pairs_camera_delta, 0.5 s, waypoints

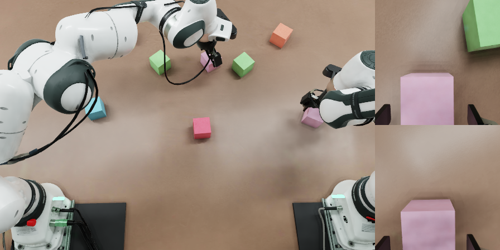R 468 -39 1046, 1 35 94, 90 40 -16, 89. L 87 -266 1135, 16 28 95, 50 80 -32, 89. Camera 1029, -1 -35 -94

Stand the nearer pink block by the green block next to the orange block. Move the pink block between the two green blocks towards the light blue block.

R: position x=+2 y=+3 z=+23 rotation rx=-0.3 ry=+0.4 rz=-0.5 | L: position x=+8 y=+1 z=+23 rotation rx=+1.4 ry=-0.5 rz=-0.9
